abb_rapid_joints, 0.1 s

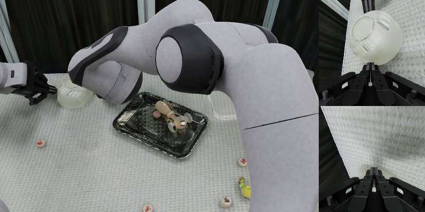R joints 13 54 22 -93 35 179 27, 686 138 34, 38 48 -79, -91 3 -42, 1. L joints 72 81 -62 -107 52 158 52, 684 287 30, 44 -55 -71, -85 0 -52, 1. Camera -142 -34 816, 68 -3 -73, -5 -100 0
T_ROB_R: MoveAbsJ [12.8,54.3,21.8,-93.3,34.8,178.8,26.5], vmax, fine, tool0;
T_ROB_R: g_MoveTo 1.4;
T_ROB_L: MoveAbsJ [71.7,81.0,-62.0,-106.9,51.9,158.2,51.9], vmax, fine, tool0;
T_ROB_L: g_MoveTo 1.2;

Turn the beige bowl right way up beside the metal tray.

T_ROB_R: MoveAbsJ [13.3,53.3,21.5,-93.3,35.0,176.6,28.3], vmax, fine, tool0;
T_ROB_R: g_MoveTo 0.1;
T_ROB_L: MoveAbsJ [71.7,80.5,-63.0,-107.9,50.9,156.8,50.8], vmax, fine, tool0;
T_ROB_L: g_MoveTo 0.3;
